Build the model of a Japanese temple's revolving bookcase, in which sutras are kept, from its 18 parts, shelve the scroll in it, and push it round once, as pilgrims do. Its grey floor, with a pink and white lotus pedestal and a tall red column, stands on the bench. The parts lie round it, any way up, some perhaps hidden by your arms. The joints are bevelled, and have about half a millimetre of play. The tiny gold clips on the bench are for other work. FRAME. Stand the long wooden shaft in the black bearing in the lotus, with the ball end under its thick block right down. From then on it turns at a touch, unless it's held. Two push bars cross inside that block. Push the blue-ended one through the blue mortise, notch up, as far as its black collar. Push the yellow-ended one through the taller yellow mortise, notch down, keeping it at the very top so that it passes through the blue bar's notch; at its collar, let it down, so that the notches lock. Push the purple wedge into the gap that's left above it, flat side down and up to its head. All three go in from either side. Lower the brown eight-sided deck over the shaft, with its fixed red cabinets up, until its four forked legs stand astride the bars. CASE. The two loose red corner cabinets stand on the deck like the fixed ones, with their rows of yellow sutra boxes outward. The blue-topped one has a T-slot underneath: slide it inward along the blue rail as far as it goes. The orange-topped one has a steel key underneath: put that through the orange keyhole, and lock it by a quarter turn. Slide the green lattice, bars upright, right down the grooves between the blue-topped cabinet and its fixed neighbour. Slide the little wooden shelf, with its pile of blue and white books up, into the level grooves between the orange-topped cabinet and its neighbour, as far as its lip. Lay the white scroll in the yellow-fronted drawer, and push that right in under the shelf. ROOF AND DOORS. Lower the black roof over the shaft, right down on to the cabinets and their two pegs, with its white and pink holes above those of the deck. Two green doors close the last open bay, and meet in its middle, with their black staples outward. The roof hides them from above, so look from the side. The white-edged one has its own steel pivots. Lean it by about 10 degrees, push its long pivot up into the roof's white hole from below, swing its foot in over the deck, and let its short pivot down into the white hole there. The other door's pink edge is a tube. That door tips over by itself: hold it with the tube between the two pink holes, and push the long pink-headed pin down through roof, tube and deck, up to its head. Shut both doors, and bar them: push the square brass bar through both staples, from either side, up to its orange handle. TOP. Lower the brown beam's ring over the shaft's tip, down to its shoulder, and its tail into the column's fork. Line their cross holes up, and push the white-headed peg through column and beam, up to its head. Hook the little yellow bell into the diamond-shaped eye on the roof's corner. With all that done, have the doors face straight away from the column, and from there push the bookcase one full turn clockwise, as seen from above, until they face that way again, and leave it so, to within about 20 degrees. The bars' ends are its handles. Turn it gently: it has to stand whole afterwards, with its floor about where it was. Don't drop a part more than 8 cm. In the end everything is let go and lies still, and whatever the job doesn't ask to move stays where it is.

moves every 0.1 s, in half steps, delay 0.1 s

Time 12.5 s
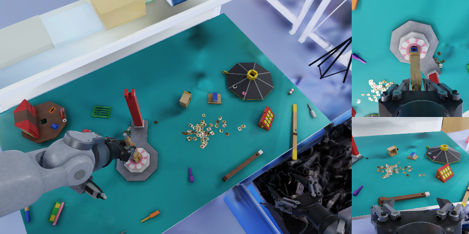C563 R582690295469559575592499539090e597647150 L467687319524587544412500548029e386573241

L488454479
L484434469
L491452481
L500482496
hold
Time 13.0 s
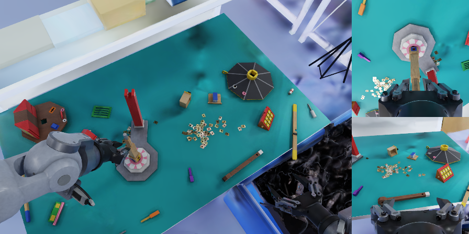C563 R582690295469559575592499539090e597647150 L464677315524587544412500548029e382571232

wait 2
L500498498500498496500e496504494
L500500494497492490500e489512485
L499502492491482481500e482522474
L499500492488474471500e477532462
L496498494487468461500e470544445
